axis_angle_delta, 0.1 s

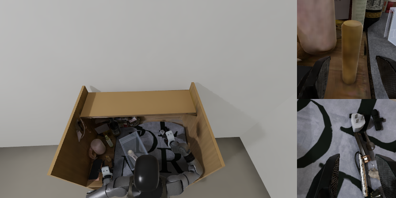R 331 -141 141, 65 23 -72, 37 -93 4, 40. L 179 309 61, 97 22 -14, 22 -98 1, 55. Camera -92 -8 1129, 64 2 -77, 3 -100 0

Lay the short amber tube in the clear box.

right position: 0.0 0.0 0.0; gripper: 4.0
left position: 1.3 0.5 -0.5; rotation: 0.59 0.73 0.36 0.7; gripper: 5.2
